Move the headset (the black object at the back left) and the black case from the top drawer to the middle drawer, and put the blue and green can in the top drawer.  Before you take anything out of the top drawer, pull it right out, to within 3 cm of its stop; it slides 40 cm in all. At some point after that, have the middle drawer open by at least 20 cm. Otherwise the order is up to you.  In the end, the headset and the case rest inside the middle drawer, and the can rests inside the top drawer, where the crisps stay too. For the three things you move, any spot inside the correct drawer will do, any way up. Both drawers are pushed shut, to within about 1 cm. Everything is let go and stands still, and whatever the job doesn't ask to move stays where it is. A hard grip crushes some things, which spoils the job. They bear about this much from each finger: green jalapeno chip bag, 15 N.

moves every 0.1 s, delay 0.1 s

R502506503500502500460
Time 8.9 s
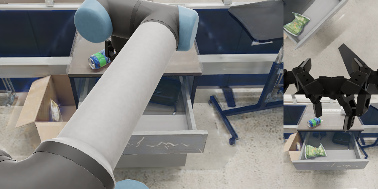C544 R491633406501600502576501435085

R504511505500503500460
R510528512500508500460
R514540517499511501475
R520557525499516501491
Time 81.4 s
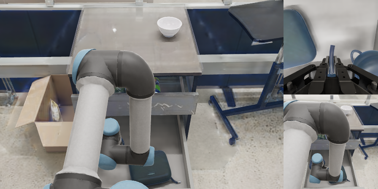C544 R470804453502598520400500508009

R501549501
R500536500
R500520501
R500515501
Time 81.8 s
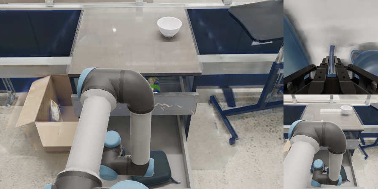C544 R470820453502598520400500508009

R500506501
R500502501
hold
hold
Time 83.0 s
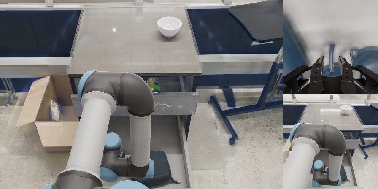C544 R470821453502598520400500508032

R500494499
R500488497
R500470494
R499457491
R499440487
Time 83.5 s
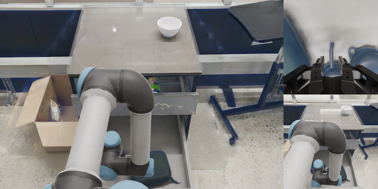C544 R470812451502598520400500508032

R499434485
R502442474500499500468
R505457465499499500468
R510479445497497500470
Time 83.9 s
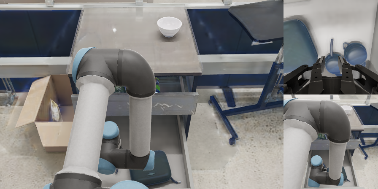C544 R470792443502598520400500508014

R513491434495496500486
R516500425495495500500
R516501423495496500500
R514504427495496500500
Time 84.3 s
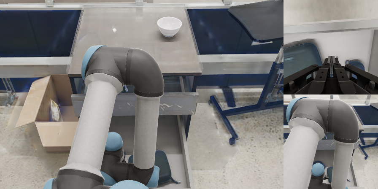C544 R476789418501599515400501502001

R513506433494496500499
R509518453496497500499
R506527468497498501499
R502540488
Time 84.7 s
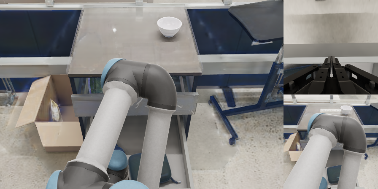C544 R479794400500599510400501499001

R501545497
R499538502
R499527500
R499512498
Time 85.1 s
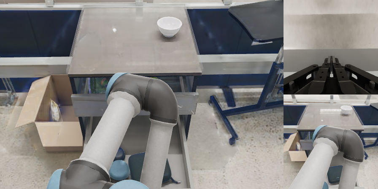C544 R480807400500600509400500498001

R499506498
R499501497
R499501498
R500501498
R499501498
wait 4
R500501503
R500501507
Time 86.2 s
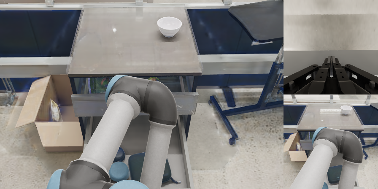C544 R479808400500600509400500498001

R500500510
R500499511
R500499511
R501499511
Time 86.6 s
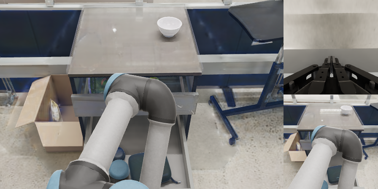C544 R479809403499600508400500498001

R501499516502500499499
R501499521
R500499535505500499499
R500499543506500500499
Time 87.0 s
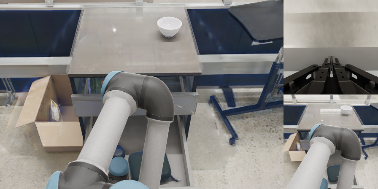C544 R479809408500600510400500498001

R499499557508500500499
R499499563508500500499
R499498570509500500499
R499498570510500500499
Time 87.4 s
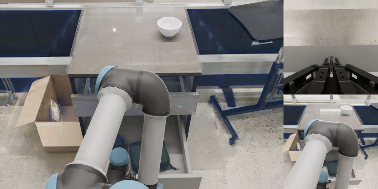C544 R479810428500598519400500498001

R499498570510500500499
R499498570510500500499
R499497569509500500499
R499497570509500500499
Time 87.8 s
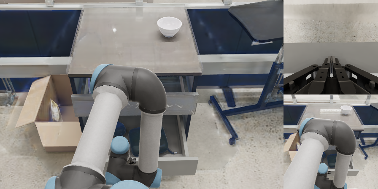C544 R478810452500596529400500498001

R498497569509500500499
R498497570509500501499
R498498566509500501499
R498498564509500500499
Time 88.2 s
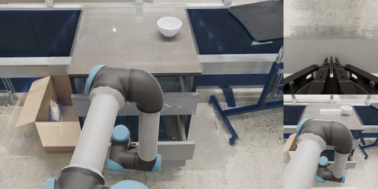C544 R478810476499592539400500498001

R498499554508500500499
R499499545506500500499
R499499531504500500499
R499499523504500500499
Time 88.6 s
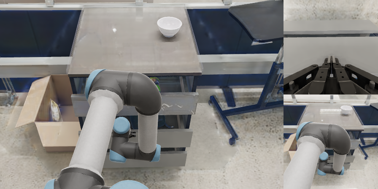C544 R478810493500589546400501498001

R499500514504500500499
R499501512504500501499
R499500507
R499500504
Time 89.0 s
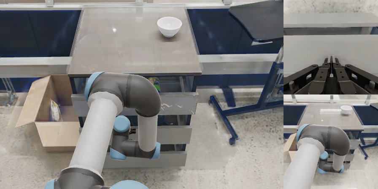C544 R478810497499587550400500498001

hold
hold
hold
hold
R500497496500500500540
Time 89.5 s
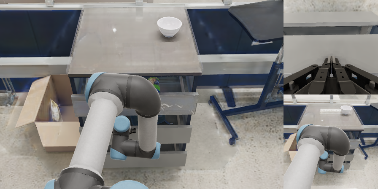C544 R477810497499586550400500498001

R500494491500500500540
R500484477500500500540
R501476469500500500540
R502466455500500500540
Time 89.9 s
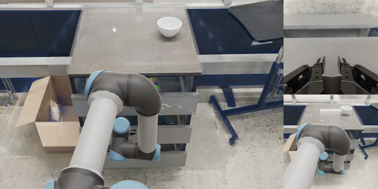C544 R477806490499587550400500498041

R502461449500500499540
R502462450501499499531
R502467458501499500519
R502477473501500500506
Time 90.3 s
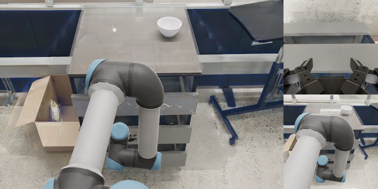C544 R478794472499587550400500498085

R502483482
R501491494
R501495498
R501497502
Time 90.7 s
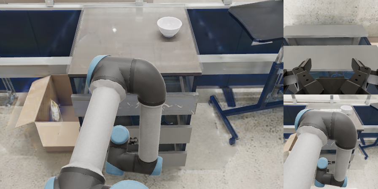C544 R478791467499587550400500498085

R501497502
R500497502
R500497502
R500498501
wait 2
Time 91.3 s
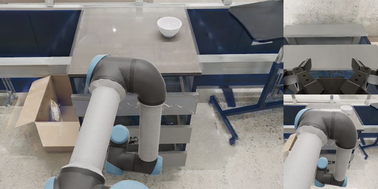C544 R478790467499586550400500498085

hold
hold
hold
hold
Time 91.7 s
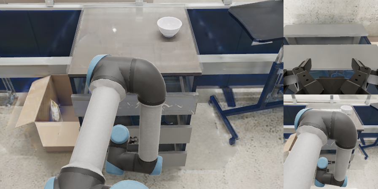C544 R478790468500586550400500498085

hold
hold
hold
hold
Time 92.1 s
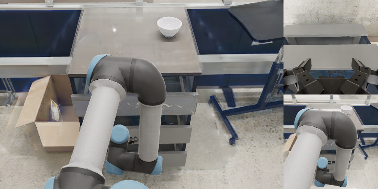C544 R478790468500586550400500498085

hold
hold
hold
hold
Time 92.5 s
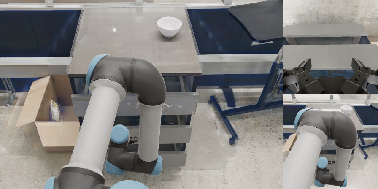C544 R478790467500586550400500498085

done
